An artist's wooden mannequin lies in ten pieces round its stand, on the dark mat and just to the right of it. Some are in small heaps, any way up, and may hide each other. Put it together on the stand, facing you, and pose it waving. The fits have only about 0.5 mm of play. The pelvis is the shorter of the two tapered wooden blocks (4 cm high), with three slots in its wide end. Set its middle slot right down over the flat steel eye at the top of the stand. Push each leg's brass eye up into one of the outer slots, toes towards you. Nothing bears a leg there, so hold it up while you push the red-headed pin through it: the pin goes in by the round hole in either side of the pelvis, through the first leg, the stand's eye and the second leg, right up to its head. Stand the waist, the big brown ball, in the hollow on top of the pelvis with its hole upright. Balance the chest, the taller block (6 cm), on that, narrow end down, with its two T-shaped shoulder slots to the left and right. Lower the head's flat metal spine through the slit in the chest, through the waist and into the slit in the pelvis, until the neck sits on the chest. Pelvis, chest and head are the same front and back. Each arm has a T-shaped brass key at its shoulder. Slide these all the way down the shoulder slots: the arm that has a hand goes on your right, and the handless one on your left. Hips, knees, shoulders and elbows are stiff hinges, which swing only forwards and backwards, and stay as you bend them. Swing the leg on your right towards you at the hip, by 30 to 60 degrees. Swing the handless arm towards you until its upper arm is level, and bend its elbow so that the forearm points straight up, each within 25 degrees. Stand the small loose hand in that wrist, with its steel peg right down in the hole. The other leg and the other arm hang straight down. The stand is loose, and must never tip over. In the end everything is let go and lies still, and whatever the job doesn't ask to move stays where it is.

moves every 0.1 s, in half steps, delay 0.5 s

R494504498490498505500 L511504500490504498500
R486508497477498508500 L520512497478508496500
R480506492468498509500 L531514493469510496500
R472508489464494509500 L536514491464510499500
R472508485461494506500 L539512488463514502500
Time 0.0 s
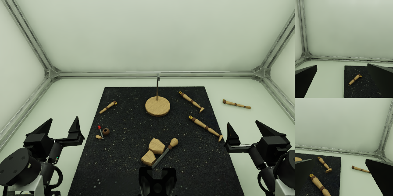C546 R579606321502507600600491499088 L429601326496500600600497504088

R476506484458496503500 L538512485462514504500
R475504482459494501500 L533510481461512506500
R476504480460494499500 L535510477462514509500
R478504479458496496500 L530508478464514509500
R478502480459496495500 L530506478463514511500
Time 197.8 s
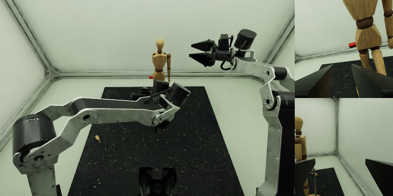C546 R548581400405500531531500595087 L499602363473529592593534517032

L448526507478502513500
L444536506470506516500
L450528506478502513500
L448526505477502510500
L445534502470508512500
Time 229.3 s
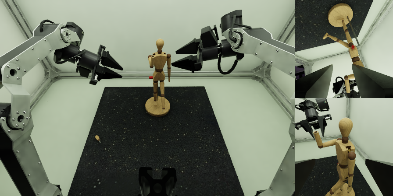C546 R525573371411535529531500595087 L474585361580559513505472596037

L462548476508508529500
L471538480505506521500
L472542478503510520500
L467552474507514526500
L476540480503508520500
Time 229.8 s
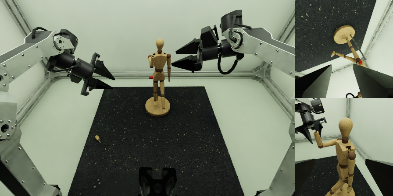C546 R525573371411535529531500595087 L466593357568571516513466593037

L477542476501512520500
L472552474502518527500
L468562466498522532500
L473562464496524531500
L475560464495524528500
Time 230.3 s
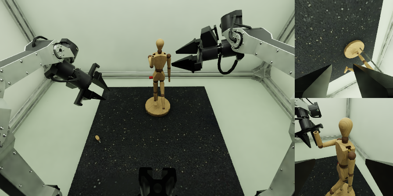C546 R525573371411535529531500595087 L460604352555582515527466590037

L475558464496526526500
L476554463494528526500
L474552462493528528500
L473548464492526525500
L476540467493524523500
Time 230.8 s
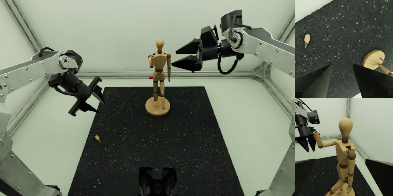C546 R525573371411535529531500595087 L452616346536593508548474584037

L484528476494518515500
L491526484496512509500
L492528488497508507500
L494528487497508507500
L495522490498508506500
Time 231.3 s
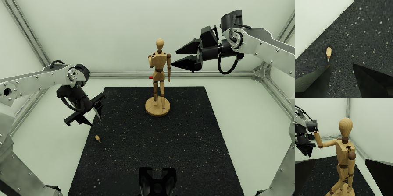C546 R525573371411535529531500595087 L445628338515599499570490571037

L497518492497506503500
L497518492497504503500
L494518493498506506500
L495518491498506506500
L498514495
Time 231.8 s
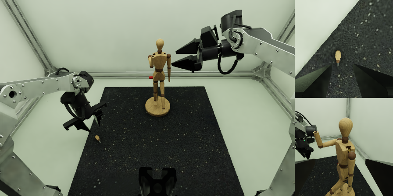C546 R525573371411535529531500595087 L443634335507600496576497564037

L500508496
L499504497
hold
hold
hold
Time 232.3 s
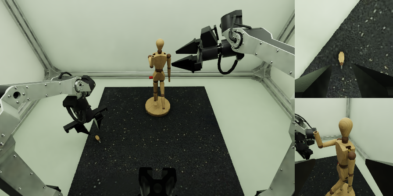C546 R525573371411535529531500595087 L442637333504600495578500562037

L503520499
L503534497
L503540493498502499500
L500532494
L501522496
L501518496
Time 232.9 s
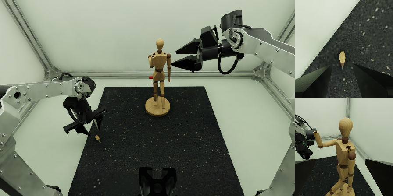C546 R525573371411535529531500595087 L442639334504600496579500562037

L501518496
L501516496
L501514496499498497500
L503516497
L501514496
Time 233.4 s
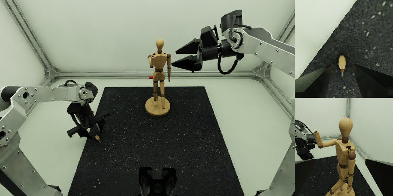C546 R525573371411535529531500595087 L442645333504600495579500561037

L501510496
hold
hold
hold
hold
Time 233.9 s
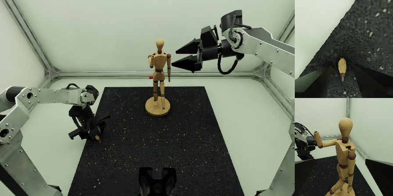C546 R525573371411535529531500595087 L442649333504600495579500561037

hold
hold
L500500500500500500492
L500500500500500500492
L499500502500500500484
L500500500500500500484
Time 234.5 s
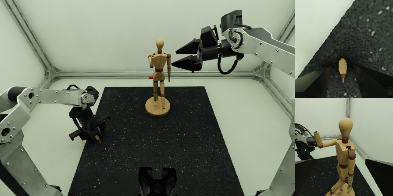C546 R525573371411535529531500595087 L443649332504600495579500561037

L500500500500500500485
L499500502500500500488
L500500500500500500490
L500498500500500500491
L500500500500500500495
L500500500500500500495
